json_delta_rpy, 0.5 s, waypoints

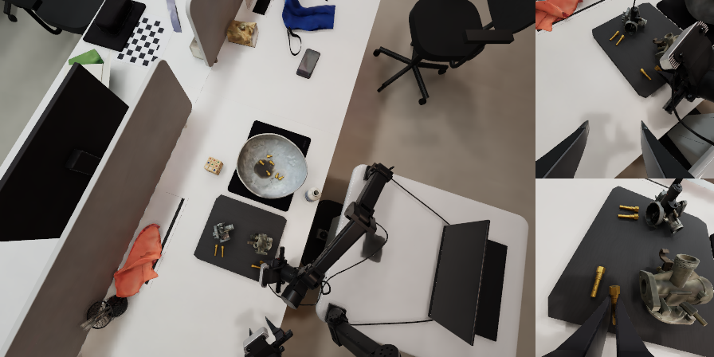R 327 204 48, 76 4 -65, 23 -95 20, 8. L 286 377 168, 54 -39 -74, -58 -81 0, 59. Camera 378 61 967, 6 -19 -98, -94 -34 1

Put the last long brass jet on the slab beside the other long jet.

{"right": {"position": {"x": 17.6, "y": 4.2, "z": -4.0}, "rotation": {"roll": 0.9, "pitch": -1.9, "yaw": -1.0}, "grip": 0.00}, "left": {"position": {"x": 0.1, "y": 0.1, "z": -0.3}, "rotation": {"roll": 0.0, "pitch": 0.1, "yaw": -0.1}, "grip": 0.69}}
